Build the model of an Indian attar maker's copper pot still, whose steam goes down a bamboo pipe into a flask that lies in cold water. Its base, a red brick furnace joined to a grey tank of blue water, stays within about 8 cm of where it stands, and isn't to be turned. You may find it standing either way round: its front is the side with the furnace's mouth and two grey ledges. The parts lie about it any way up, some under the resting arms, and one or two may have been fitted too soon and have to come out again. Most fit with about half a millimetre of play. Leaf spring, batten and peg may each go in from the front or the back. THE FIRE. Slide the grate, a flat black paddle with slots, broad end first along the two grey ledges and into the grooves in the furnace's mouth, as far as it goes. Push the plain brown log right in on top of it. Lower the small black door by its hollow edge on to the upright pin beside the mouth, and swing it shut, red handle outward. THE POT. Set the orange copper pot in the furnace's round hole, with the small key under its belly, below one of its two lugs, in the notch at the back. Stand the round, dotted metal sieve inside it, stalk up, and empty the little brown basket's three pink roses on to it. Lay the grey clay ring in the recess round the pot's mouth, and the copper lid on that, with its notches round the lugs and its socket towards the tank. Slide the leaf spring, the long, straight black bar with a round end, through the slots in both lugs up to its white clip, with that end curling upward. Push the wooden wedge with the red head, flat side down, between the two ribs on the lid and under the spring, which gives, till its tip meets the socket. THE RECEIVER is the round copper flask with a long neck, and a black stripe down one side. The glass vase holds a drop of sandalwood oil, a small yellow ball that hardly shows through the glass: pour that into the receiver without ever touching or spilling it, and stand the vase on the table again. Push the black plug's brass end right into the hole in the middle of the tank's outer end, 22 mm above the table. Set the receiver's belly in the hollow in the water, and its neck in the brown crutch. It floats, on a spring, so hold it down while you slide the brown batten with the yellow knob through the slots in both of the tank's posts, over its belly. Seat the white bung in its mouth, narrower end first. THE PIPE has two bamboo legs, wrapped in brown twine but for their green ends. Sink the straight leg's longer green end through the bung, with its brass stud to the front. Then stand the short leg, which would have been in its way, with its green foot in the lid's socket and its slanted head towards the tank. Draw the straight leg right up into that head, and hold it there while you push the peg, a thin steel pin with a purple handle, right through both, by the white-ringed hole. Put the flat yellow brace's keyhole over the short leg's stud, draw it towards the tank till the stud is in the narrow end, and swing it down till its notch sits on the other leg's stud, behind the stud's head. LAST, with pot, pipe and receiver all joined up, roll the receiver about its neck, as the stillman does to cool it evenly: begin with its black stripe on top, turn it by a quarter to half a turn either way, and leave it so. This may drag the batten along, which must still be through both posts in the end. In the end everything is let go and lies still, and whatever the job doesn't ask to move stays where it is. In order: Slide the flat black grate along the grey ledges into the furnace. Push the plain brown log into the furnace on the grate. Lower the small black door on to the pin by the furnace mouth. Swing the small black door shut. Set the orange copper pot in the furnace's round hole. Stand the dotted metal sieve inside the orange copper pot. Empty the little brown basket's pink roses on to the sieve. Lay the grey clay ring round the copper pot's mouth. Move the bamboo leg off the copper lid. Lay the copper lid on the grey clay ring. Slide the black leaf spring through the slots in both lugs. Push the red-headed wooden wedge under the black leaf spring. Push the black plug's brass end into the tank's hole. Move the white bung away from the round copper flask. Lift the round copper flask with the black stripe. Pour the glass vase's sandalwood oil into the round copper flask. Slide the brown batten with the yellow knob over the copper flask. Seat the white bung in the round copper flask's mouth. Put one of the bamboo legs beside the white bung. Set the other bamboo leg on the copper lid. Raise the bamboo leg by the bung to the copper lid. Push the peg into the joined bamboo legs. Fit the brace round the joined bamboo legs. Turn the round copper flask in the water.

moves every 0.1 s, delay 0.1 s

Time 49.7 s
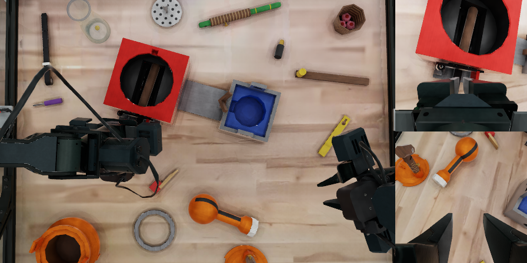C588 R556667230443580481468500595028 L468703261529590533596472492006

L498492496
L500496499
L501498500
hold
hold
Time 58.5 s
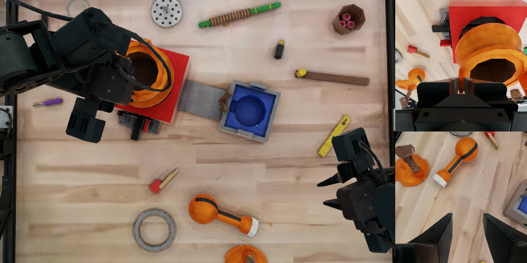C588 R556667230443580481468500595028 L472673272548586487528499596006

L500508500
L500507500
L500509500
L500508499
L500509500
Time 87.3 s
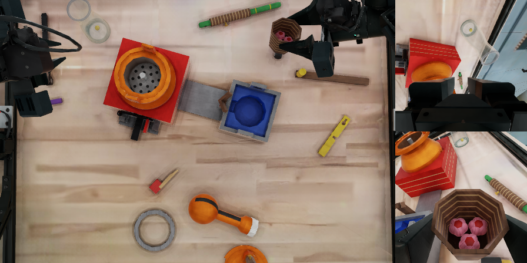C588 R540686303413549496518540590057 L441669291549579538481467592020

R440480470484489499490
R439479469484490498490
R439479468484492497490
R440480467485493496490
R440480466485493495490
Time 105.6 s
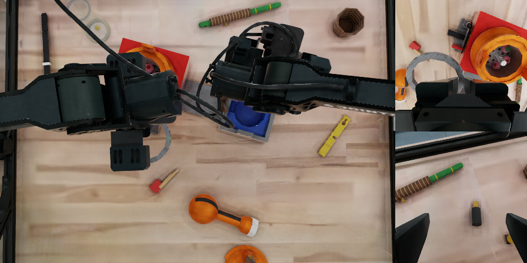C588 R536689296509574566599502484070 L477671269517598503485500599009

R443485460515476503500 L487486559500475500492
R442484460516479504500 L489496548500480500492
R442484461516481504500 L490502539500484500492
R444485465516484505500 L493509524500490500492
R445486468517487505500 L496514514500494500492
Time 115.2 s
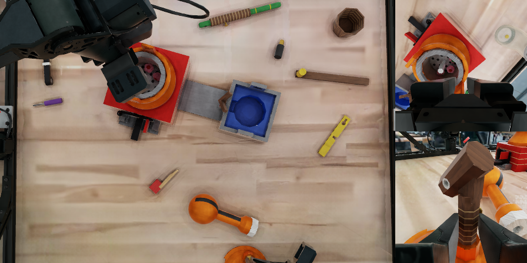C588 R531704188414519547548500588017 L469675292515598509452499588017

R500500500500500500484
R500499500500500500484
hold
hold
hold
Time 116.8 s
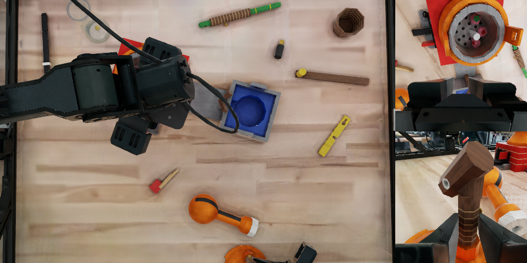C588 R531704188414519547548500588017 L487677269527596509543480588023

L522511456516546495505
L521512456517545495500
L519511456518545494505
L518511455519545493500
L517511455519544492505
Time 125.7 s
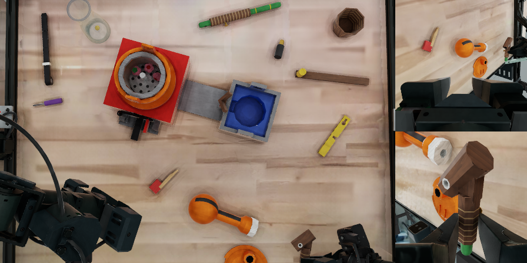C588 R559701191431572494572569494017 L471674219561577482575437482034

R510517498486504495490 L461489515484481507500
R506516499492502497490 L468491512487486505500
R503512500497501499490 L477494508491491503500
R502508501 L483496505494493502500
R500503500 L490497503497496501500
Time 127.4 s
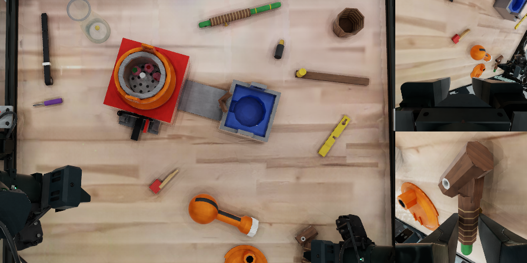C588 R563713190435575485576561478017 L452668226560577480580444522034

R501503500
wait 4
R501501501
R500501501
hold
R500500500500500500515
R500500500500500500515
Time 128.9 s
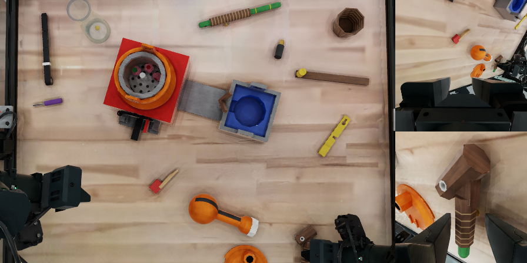C588 R563714190436575485576561478031 L452668226560577480580444522034

R504495501
R508490502
R511488503
R512486503
R508490503
R505494501
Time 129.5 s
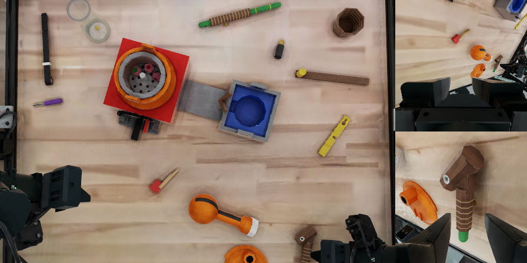C588 R567709191436575485576561478031 L452668226560577480580444522034

R502498501
hold
hold
hold
R501495501502497500500
R502489501503495500500
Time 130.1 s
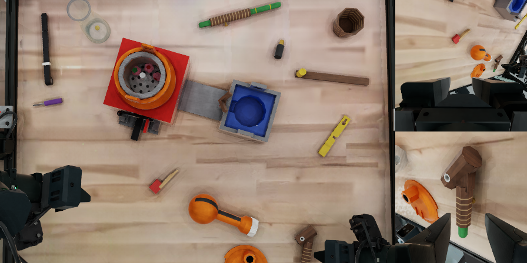C588 R568708191436575485576561479031 L452668226560577480580444522034

R499489501509487498500
R495490502515480497500
R489494502520471497500
R486496502522466497500
R483498503521463497506
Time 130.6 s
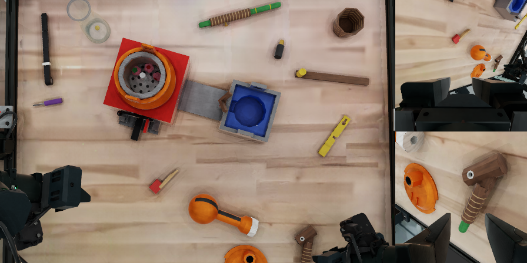C588 R565703192444581482579559518031 L452668226560577480580444522034

R482499502520461498506
R482499501517459499506
R482499502516458501500
R482499502513458502505
R481499502511457504500
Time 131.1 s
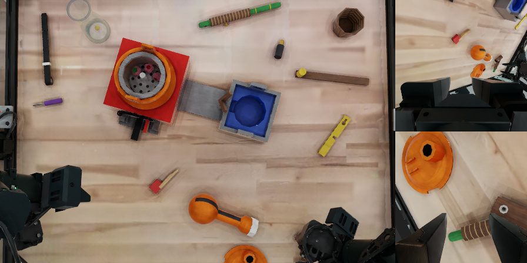C588 R556702193460588475544542579039 L452668226560577480580444522034

R481499502508457506505
R481499502507456508500
R480499502506456511500
R479497501504456513500
R480498502503456516500
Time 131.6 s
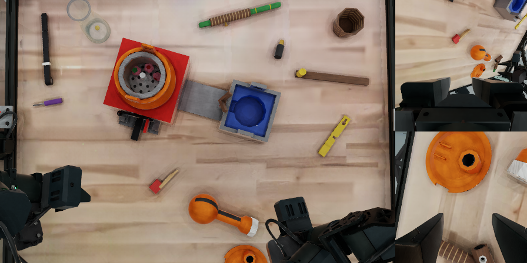C588 R545702195473588461471531590044 L452668226560577480580444522034

R480498503501456518500
R481501502500459519500
R480501501499462521500
R483505498499469518500
R486508497499475515500
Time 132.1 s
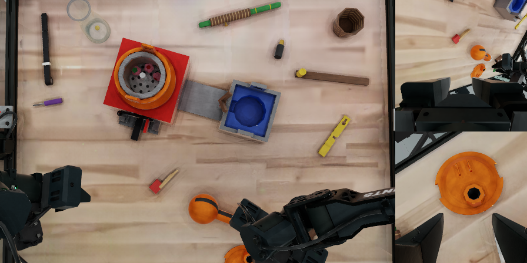C588 R535702195480580444413512548044 L452668226560577480580444522034

R490511494499483510500
R493514493500489507500
R496511494500494503500
R499508495
R500503498
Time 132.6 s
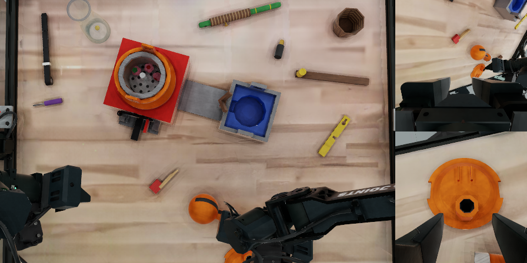C588 R531707192483577439404500526044 L452668226560577480580444522034

hold
hold
hold
R499506496
R497510494
R497513490
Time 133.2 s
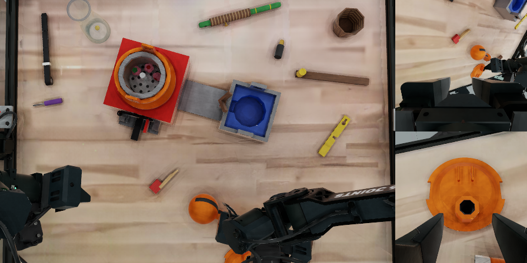C588 R531708191484577438403500526044 L452668226560577480580444522034

R496514490
R497510492
R499506495
R499503498500500500460
R499501499500500500460
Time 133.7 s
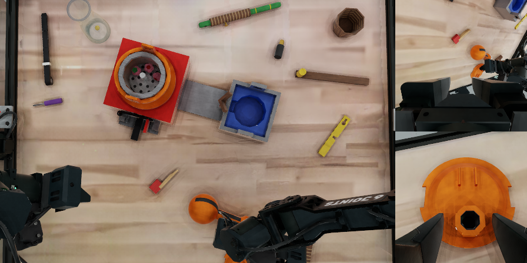C588 R530713187484577438403500525038 L452668226560577480580444522034

R500500500500499500469
R500500500500499500476
R500500500500500500476
R499500499500500500476
R500501500
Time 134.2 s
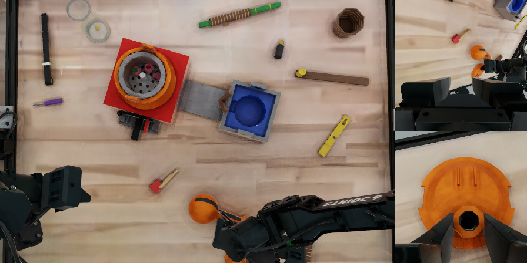C588 R530714187484577438403500525025 L452668226560577480580444522034

R500500500
hold
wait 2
R500494500
R500488500
R495477506500504500490
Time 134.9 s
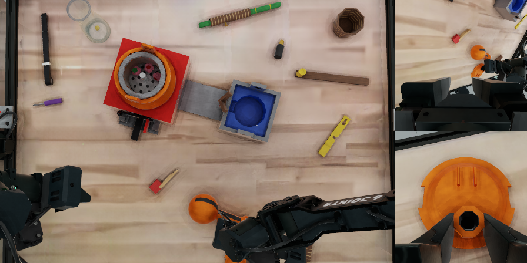C588 R530713187485577439403501525025 L452668226560577480580444522034

R489467511500507500490
R480461525501514500490
R474460535502519499490
R470462545503524499490
R470463549502526499490
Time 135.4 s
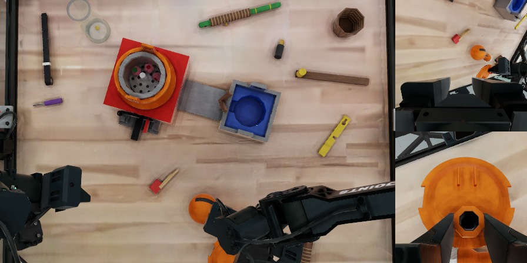C588 R520694201471579447413501549025 L452668226560577480580444522034

R471466551502526499490
R472468552502526499490
R473471554501527499490
R473471554500527500490
R473473555500527500490
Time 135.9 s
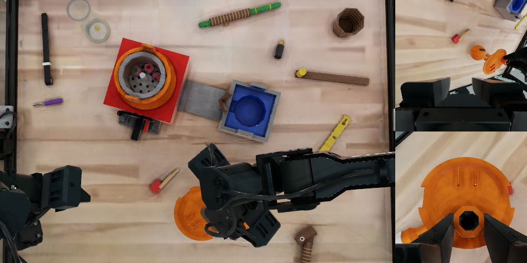C588 R507681224454581465440500580025 L452668226560577480580444522034

R473474556500527501490
R473477557500527501490
R473477558500526501490
R474480559500526502490
R474482559500527503490
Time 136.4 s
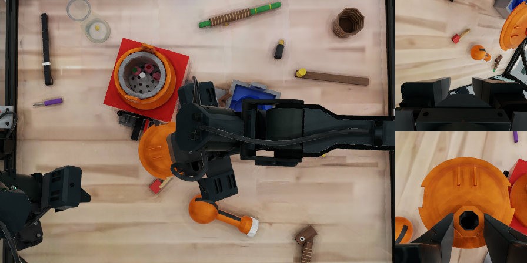C588 R494669252442581490482499598025 L452668226560577480580444522034

R477487557499525503490
R480491553499523503490
R484499543500518503490
R487504534500515503490
R492509521500509502490
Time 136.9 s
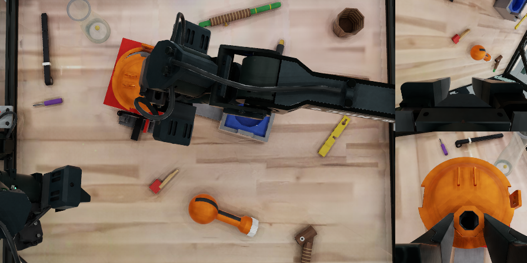C588 R483666278439578513521500598025 L452668226560577480580444522034

R496512513500506501490
R498509507
R499507503
R500502501
hold
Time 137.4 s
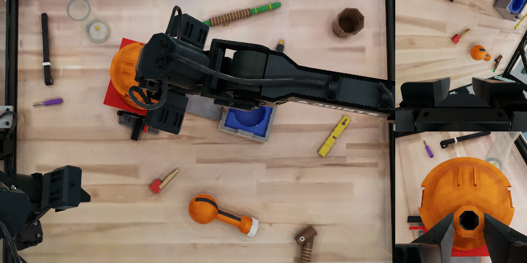C588 R482671282439578517527500596025 L452668226560577480580444522034

R500498500
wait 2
R499499500
R499498500500500502490
R499501500
R500506500
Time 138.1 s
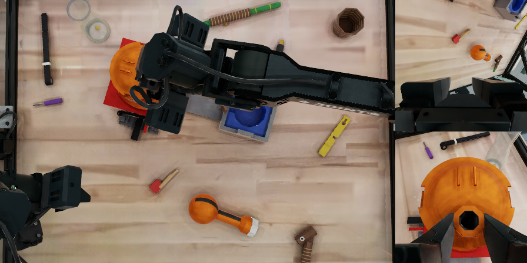C588 R482670282438577517527500596025 L452668226560577480580444522034

R500508499
R500508499
R500507500
R500505500
R500503500
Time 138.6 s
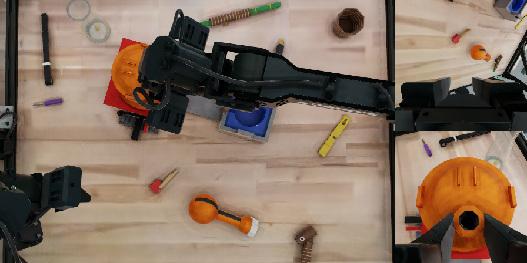C588 R482674282438577517528500596025 L452668226560577480580444522034

hold
hold
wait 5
R500504500
R499508500
R499511500
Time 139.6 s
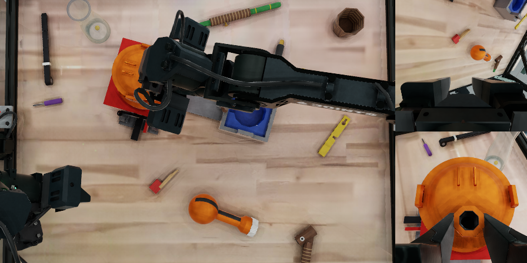C588 R482675282438576518528500596025 L452668226560577480580444522034

R499512499
R500509500
R500506499
R500503500
hold
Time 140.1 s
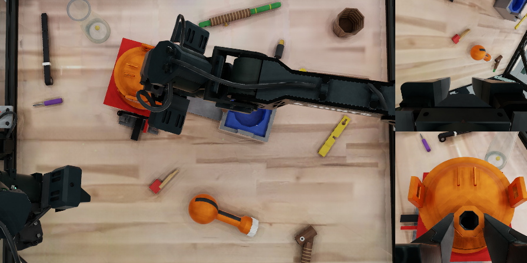C588 R482679282438576517528500596025 L452668226560577480580444522034

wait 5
R500500500500500500514
R500500500500500499511
R500500501500500500509
hold
hold
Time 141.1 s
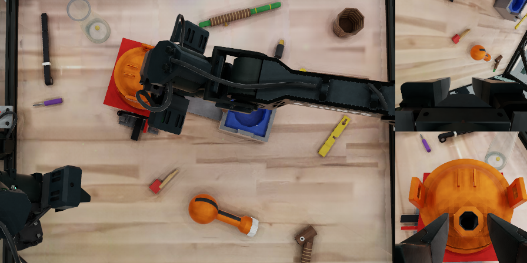C588 R482679282438576517528500596035 L452668226560577480580444522034

hold
R504496499
R507492497
R511488497
R512486497
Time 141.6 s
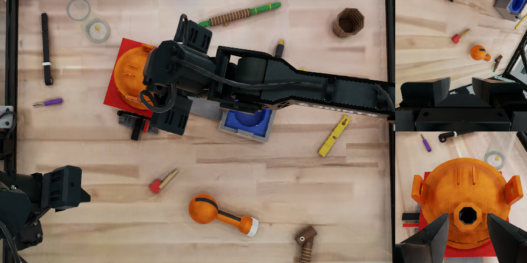C588 R484677282438576517528501596035 L452668226560577480580444522034

R509490497
R505494498
R502498499
hold
hold
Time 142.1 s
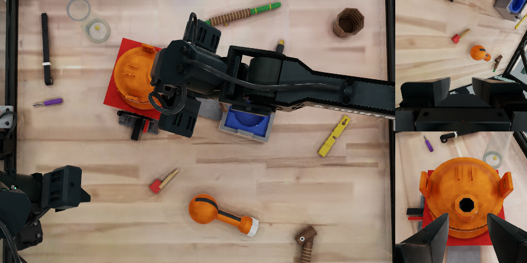C588 R487673281438577517527501596035 L452668226560577480580444522034

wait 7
R503495500 L501501507502499501500
R506489499 L502501513504499501500
R518483497 L506501528509498503500
R530481496500500499500 L509501540512498505500
R547486496499501498500 L510499555515497507500
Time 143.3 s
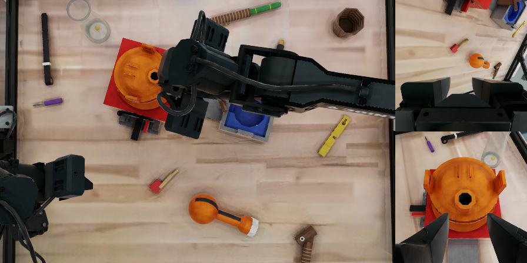C588 R491668280438576517528501596035 L454669234558580488581445520034

R559493496 L509498565516497509500
R566499495499502499500 L504498570514497511500
R567502494499502498500 L499498571512497512500
R567503494499502498500 L491500570509498513500
R567504495499503498500 L487502569507499514500
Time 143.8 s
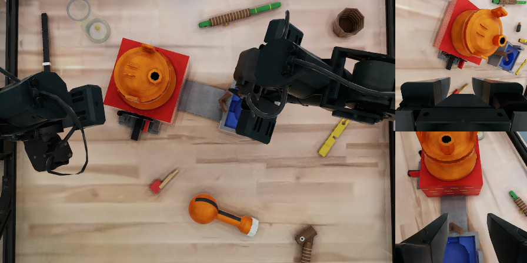C588 R525665278441578518531502595035 L454668270540591511590459513034

R562504495499503499500 L480504568504499514500
R556504495499503499500 L475506566501500513500
R545504495499503499500 L468509562499500513500
R537504495499503499500 L464512559497500512500
R526504496 L460517554493501511500
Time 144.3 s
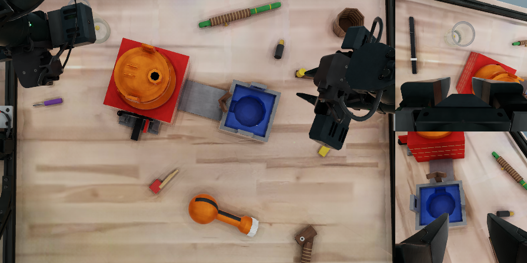C588 R550666277443579520536503593035 L442671299520597512597478513034

R520504498 L457521551491501510500
R512502499500501500500 L456531544488502508500
R507502498 L458538539486502507500
R503501499 L465546527485502505500
L472550518486502504500
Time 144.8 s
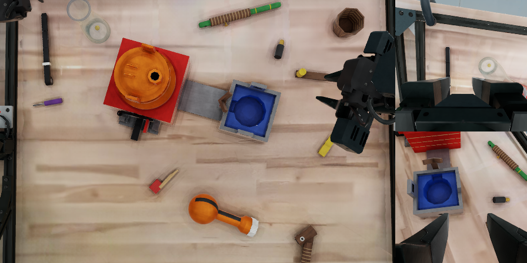C588 R557667275443579521538503593035 L418688322505599489599496512034

L483547509489502502500
L490541503492502501500
L496531498495501501500
L498523497
L500514497
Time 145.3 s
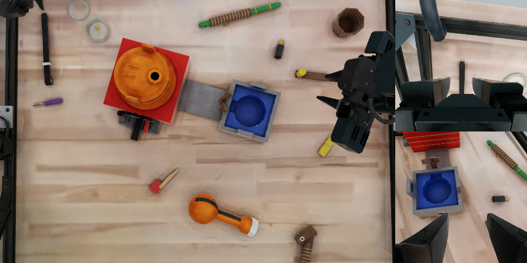C588 R557667276443579521538503592035 L413705324503597477599499511034

L500509498
L500504499
hold
hold
hold
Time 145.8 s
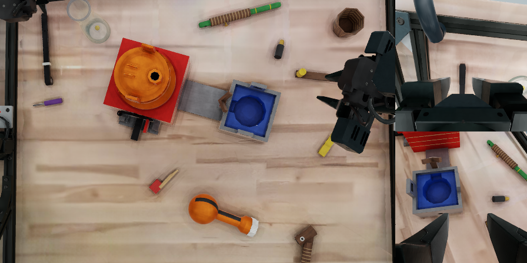C588 R557667276443579521538503592035 L413709323503597477599499511034

L500506499
L499512498
L500517496
L500518497
L500513497
L500508498
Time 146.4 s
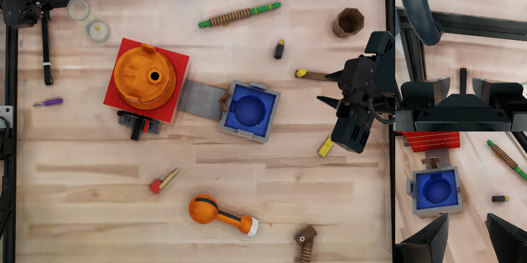C588 R557667276443579521538503592035 L413715322503597477599499511034

L500503499499500500465
L500501500500500500465
L500500500500500500478
L500500500500500500489
L500500500500500500489
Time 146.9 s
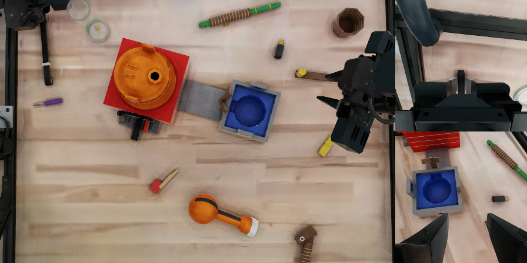C588 R557667276443579521538503592035 L413716321503597476599499511011

L500500500500500500489
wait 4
R495498497501496501500 L500492500
R491496496502492502500 L500486500
R481491492505482506500 L499470500502496498490
R473487488507474509500 L497457498503493496490
R466482484512466514495 L497443492505487491490
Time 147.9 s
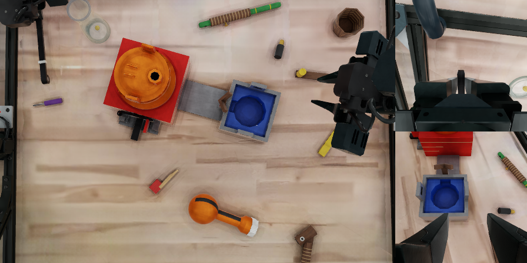C588 R552664273436575514522500598035 L413708321505597478599498514011

R462479482516462517495 L496436487506482487490
R461476481520461519494 L504435480505477484490
R463476481522462521500 L510437475503475482490
R464476482523464523500 L524444471497474481490
R466477482523466524500 L534449469493475480490
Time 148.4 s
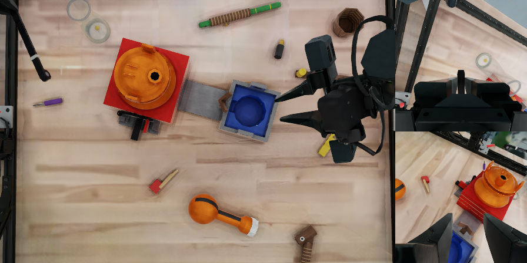C588 R533653264416551484464468587028 L415677313534594492584473546011

R468479482523469524500 L546459468485479482490
R469481482522471524500 L552465468479482483490
R470488482517476519500 L556474466474486488490
R472494482513480515500 L557479464471489492490
R478499484507487509500 L557486461471494497490
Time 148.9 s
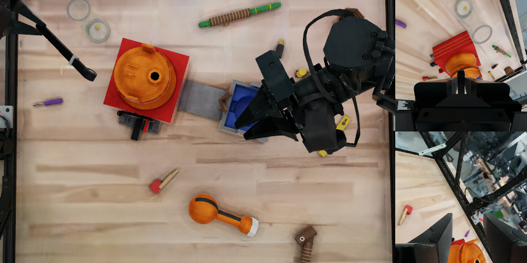C588 R517645254416529454450427546028 L440659297561578482555475579011

R483502487504492505500 L556491459472497500490
R489502492501496502500 L555498455478500502490
R493502496 L554503453482502504490
R497501498 L550510454492506502490
L547514456500507499490
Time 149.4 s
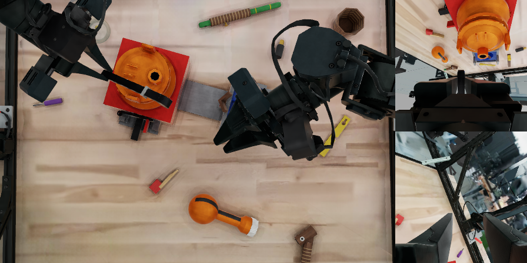C588 R511645249420525446451421537028 L468658276560567456553508584011

L539515465506507496490
L532514473508507495490
L522512483507505495490
L517510487506504496490
L510507492503502498490
